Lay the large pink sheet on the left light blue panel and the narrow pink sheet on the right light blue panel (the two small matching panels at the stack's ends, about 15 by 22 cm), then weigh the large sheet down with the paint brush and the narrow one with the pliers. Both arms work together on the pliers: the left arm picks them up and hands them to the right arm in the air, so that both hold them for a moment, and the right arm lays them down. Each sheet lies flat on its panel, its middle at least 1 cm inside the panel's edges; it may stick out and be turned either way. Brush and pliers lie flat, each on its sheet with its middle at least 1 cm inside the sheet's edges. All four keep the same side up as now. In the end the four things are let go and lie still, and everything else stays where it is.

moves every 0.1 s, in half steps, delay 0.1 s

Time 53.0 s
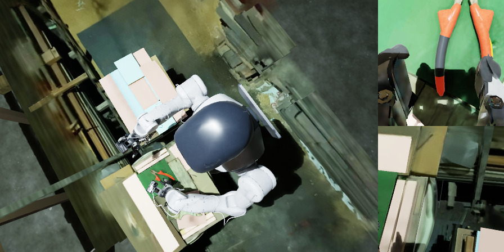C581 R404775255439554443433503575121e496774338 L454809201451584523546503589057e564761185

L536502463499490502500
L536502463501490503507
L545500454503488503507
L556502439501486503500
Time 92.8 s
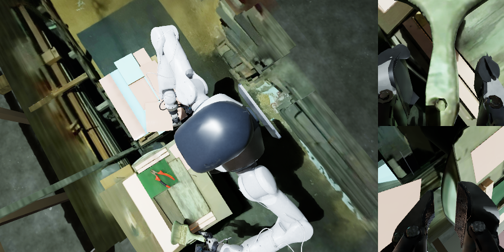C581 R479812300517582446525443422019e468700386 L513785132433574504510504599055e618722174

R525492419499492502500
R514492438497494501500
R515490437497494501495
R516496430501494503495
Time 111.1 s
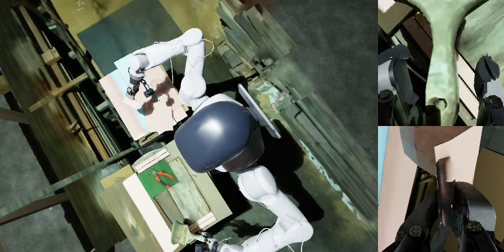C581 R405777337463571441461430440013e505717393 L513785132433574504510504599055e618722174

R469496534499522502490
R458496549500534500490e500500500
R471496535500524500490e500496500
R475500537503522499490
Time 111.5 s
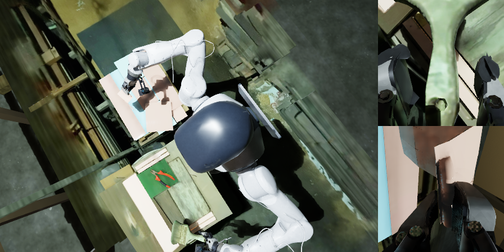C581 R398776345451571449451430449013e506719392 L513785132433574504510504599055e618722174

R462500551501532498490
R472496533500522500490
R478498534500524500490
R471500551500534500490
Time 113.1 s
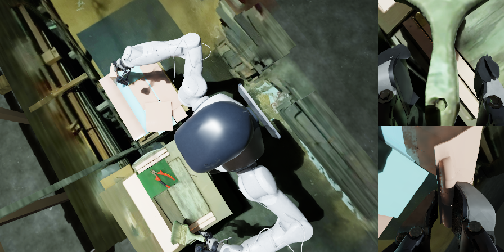C581 R379777387432573506428432507013e501724391 L513785132433574504510504599055e618722174

R495502522501512498490
R495502515500508500490
R495500511500506500490
R497502512500508500490e492486503
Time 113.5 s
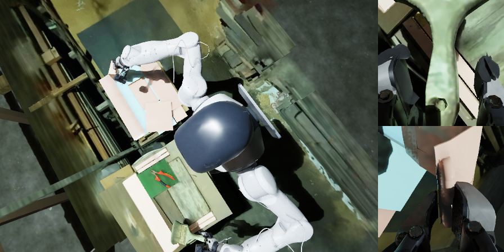C581 R379777391433573512428432513013e499722392 L513785132433574504510504599055e618722174

R495500511500508500490e489484504
R498502514501508498490
R496500509
hold
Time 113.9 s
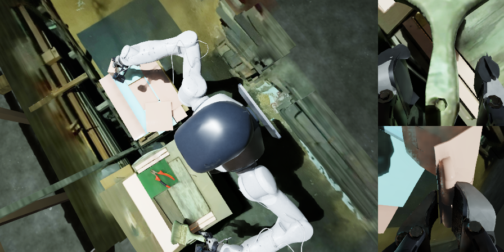C581 R378777393434574515428432517013e498721392 L513785132433574504510504599055e618722174

hold
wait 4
R501504522500516500490
R499508546500534500490
R498510554500538500490
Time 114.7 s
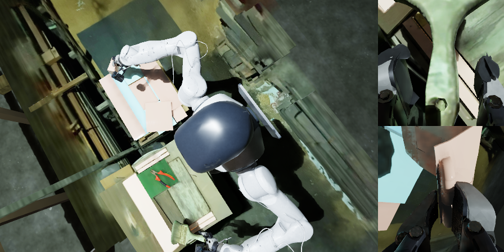C581 R378778397436573521430432523013e496722392 L513785132433574504510504599055e618722174

R497510551500538500490
R497510551499538497490
R495508550498538499490e460490497
R496508553500538500490e458486496
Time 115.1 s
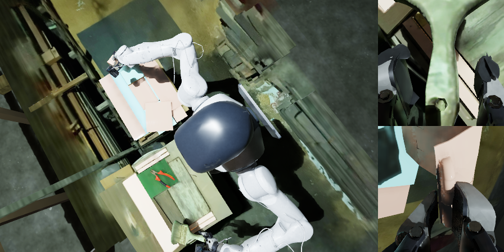C581 R377780408445574538440433543012e490723391 L513785132433574504510504599055e618722174

R502512555502538496490
R501512553501538498490
R496510549500536500490
R500528529500522500490
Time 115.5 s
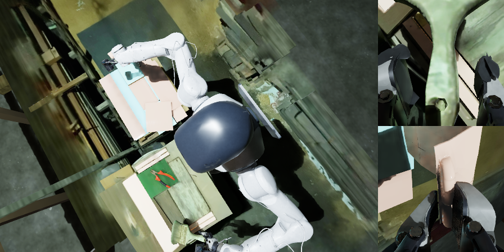C581 R377782419458574552454433559012e482721389 L513785132433574504510504599055e618722174

R503544508501510498490
R518550484
R524544467
R530548457e509496504
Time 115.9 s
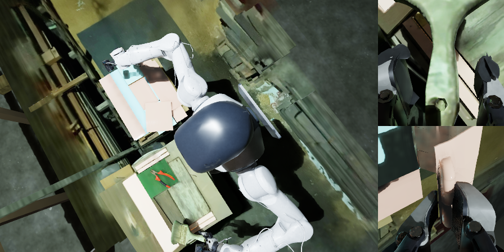C581 R379790420463574556459433562012e477720388 L513785132433574504510504599055e618722174

R535550456e507492503
R535550456
R533550456
R532554457
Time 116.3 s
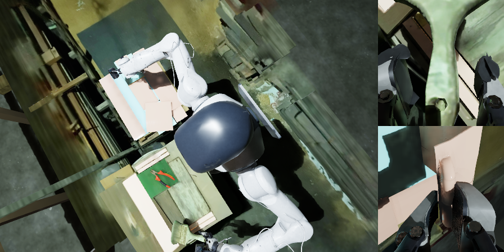C581 R385799411463574556459433562012e478720388 L513785132433574504510504599055e618722174

R531558459
R524556460
R523556462
R512532477e478490495
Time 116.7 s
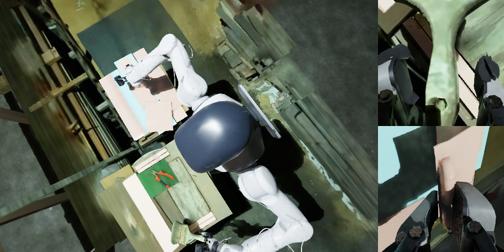C581 R391811403463574556459433562012e476720388 L513785132433574504510504599055e618722174

R512528479e476488494
R516534479
R521538477
R523534477497498497487
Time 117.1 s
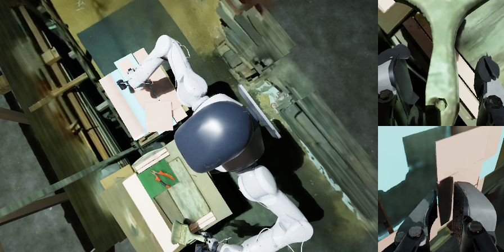C581 R392816399462573556460432562014e472719386 L513785132433574504510504599055e618722174

R520528480499498497487
R517524486499500497487
R509514491501500498490
R502508490500498500490
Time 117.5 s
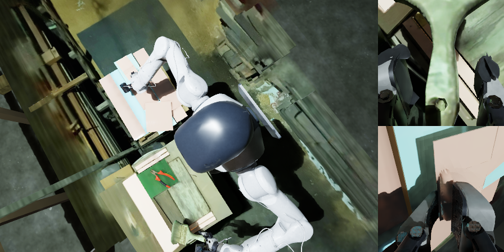C581 R396821396463574556459433562011e470719385 L513785132433574504510504599055e618722174

R502508490500500500490
R505510489
R504508491
R506510492
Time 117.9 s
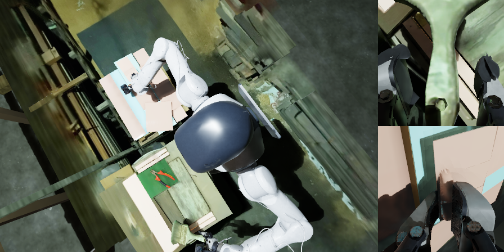C581 R396822394463574556459433562011e469720384 L513785132433574504510504599055e618722174

R507508494
R504504495
hold
hold
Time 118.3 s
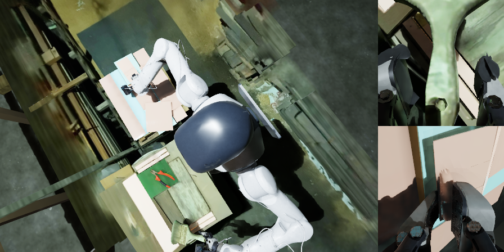C581 R397823393463574556459433562011e469721384 L513785132433574504510504599055e618722174

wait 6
R502500501500500500514 L486502527502502501490
R502500501500500500514 L471502551502504501490
R500500500500500500511 L462502566502506501490
L471500546
L471502546502506501490
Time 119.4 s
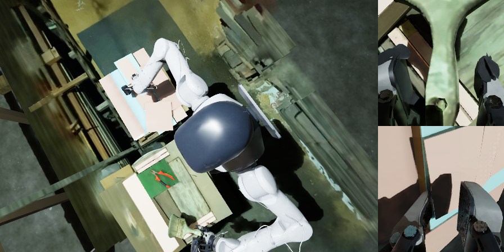C581 R397823393463574556459433562024e469721384 L508786141433574506512503599055e618722174

L465502554502506501490
L460502565502508501490
L473500545502506501490
R505498494 L473500545500506500490e490514498
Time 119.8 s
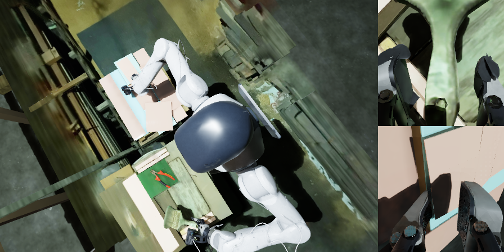C581 R397823393463574556459433562024e469721384 L501786151433574510517502599055e616723172

R510496487 L465502554500506500490e485522495
R510494483 L457500566503506503490
R506494487 L472500544
R506494487 L473500547501506503490
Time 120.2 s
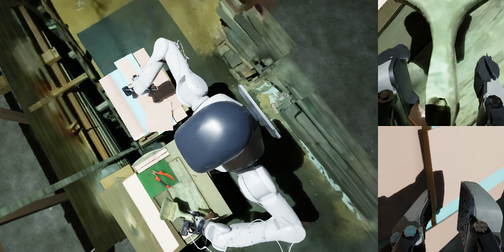C581 R399823390463574556459433562024e469720384 L495787161433573513520501598055e613726171

R509494484 L467502555502508501490
R511492481 L459500567502508501490
R506494487 L471498546
R502478495 L472498549501506503490
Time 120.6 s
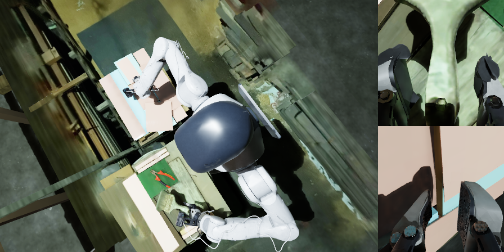C581 R401822387463574556459433562024e469719385 L489788172434573516524501597055e609732171

R501458498 L468502556501508503490
R501452498 L465502570503510503490
R504470500 L474500548501506503490
R501470498497498501500 L476500549501506503490
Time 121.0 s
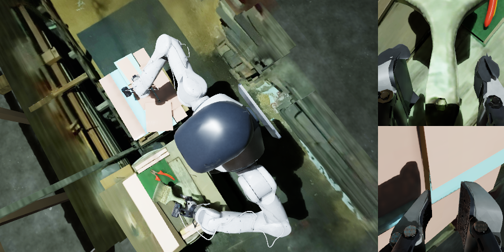C581 R401814387463574556459433562024e473717387 L484789183434572520530500596055e604738172

R497460497 L472504558501508503490
R497454497497498503500 L468504571504510502490
R495468496 L476500549502506501490
R493476490495494502505 L478500549501508503490
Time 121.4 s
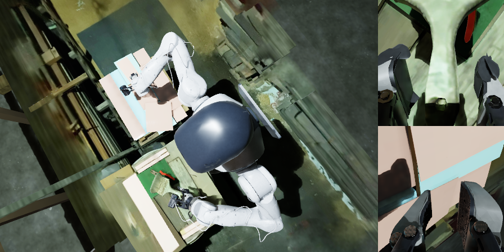C581 R400807386461575554458434562024e480718389 L479790194435572524535500594055e599745174

R486474483492490503505 L476504559501510503490
R482470481490488507500e523492508 L474506574504512502490e464542526
R486480487493492506500e515490507 L480504550502508501490e475530522
R487486485491490505505 L482504551501510503490
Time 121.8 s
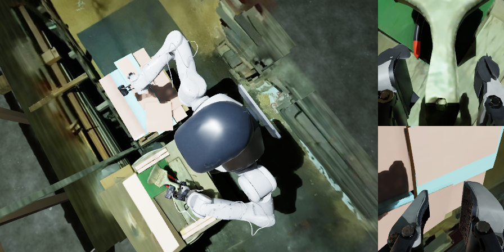C581 R398802383456576547456436562029e484718391 L474791205436571529541500591055e593751177

R478484475487484505505 L478508560501512503490
R475480473486482507500 L476508574504514502490
R483486484490488507500 L483506552502510501490
R485488485490490507506 L483504552499510502490
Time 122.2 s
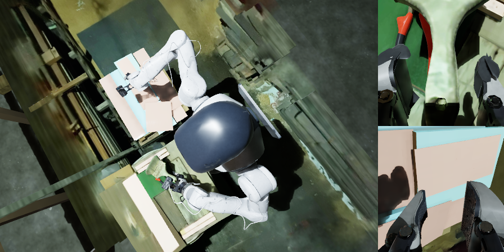C581 R393799378448578535451439563033e488718391 L470792217437570534547499588055e587756181

R478484475489484506506 L479508561499512502490
R474480471486482507500 L476508574504514502490
R482486481490490507500 L484506550502510501490
R483486484490490507506 L484506550499510502490
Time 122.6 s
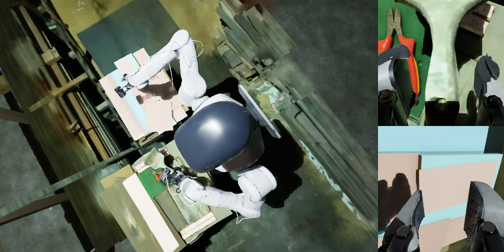C581 R389796373442578523447442562039e491718392 L466793228439569539553499585055e580760185

R476482474488484508506e505492502 L481510562499512502490
R472480474485484509500e504490502 L479510576502514501490
R482488486491488505500 L486506551502510501490e474516528
R485488485492490503505 L488506552502508501490e478516530
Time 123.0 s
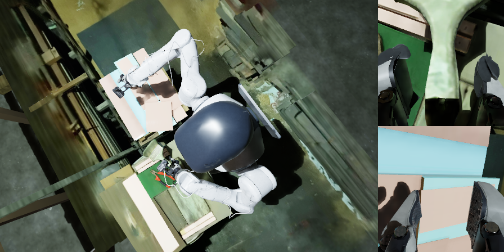C581 R385793368436576510444445561044e493718392 L462795240441568543559500581055e574763189

R483486475488486503505 L486512562502508501490
R477482472484484506500 L486514575502510501490
R485486485489490504500 L491510551499508502490
R490488483490492502506 L492510551502506501490
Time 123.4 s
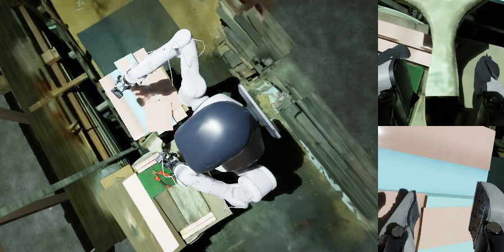C581 R382791363434575497439449560049e493718392 L459797251443567547564500577055e569766195

R487486470484490502505 L490514561502506501490
R486484467482488501500 L491516575502508501490
R489488480488492501500 L492510551
R491490476489494500500 L495512550499504502490
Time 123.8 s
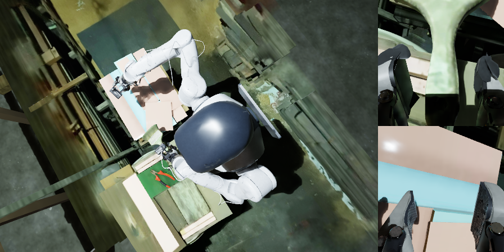C581 R380789357434574484434455560054e493719392 L458800263445567550567500574055e564768200

R494490464484490497500 L493516560
R494486460481490498500 L497518575502506501490
R493490477487494499500 L501514553
R499492473489494495500e487490501 L500516550
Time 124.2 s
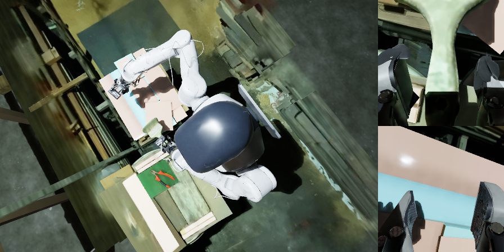C581 R379787351437573472430463561054e491719392 L456803274445566552569501572055e561769206

R504492462484494493500e485488500 L498520563500502500490
R504492458482492492500 L503520578502506501490
R502496475487494494500 L501516553
R503494473487496494500 L501516553500502500490e492502538
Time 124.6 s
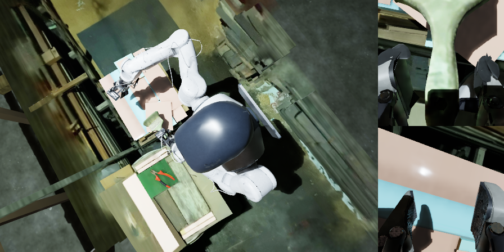C581 R380786344442572461426474562054e489718392 L456806286446565553571502570055e558769212

R508496462483494490500 L498518563500504500490e489502545
R509496456481492489500 L503520578
R504496471488496492500 L501516551
R501498487e492494499 L503508523e488498501
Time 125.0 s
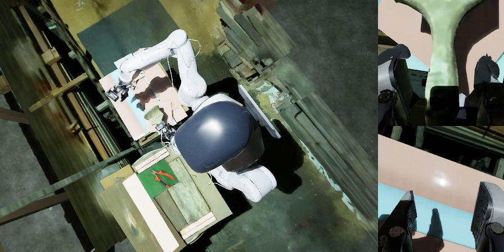C581 R382785337449570451422486561054e487718391 L455810298447565554573502569055e555770219

R504496476490496493500 L499512532501502503490
R503498477489496495500e490496498 L499510528e481496503
R499500493e496498500 L502506514e483496490
R505498478492496494500 L496510529
